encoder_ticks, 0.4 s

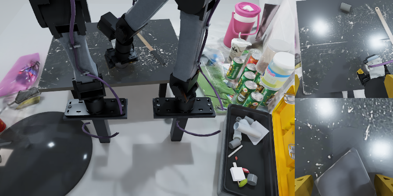R joints 52 92 40 -15 13 26, 227 79 225, 41 17 -90, 39 -92 1, 66. L joints 12 76 98 -83 6 12, 272 194 521, 48 -1 -88, -1 -100 0, 93. Camera -417 1 770, 64 -4 -77, -4 -100 2
2636,3092,2507,1875,2191,2341,66,2190,2915,3157,1098,2118,2181,93

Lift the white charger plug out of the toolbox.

2634,3042,2540,1753,2193,2340,65,2190,2915,3157,1098,2118,2181,93
